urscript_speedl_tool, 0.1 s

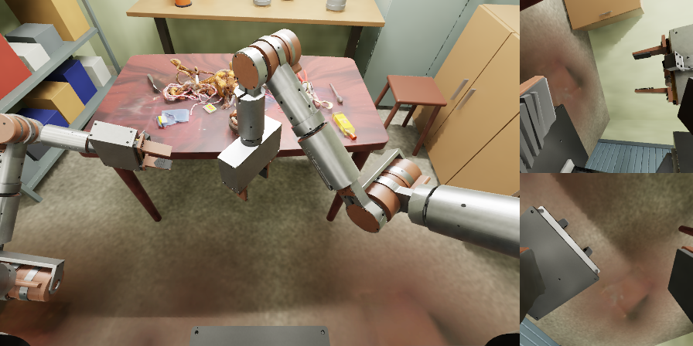R -17 474 336, -1 100 0, 60 0 80, 72. L -231 457 400, 95 32 1, 31 -92 -25, 72. Base. Head 0 52. Camera 660, 0 79 61, 100 0 0

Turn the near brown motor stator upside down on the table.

speedl(in_tool([0.000, 0.000, 0.000, 0.00, 0.00, 0.00]), a=5) # right
rq_move(1) # right
speedl(in_tool([0.000, 0.000, 0.000, 0.00, 0.00, 0.00]), a=5) # left
rq_move(1) # left
set_base([0.048, 0.014, -0.01])
set_head([0.00, 0.00])
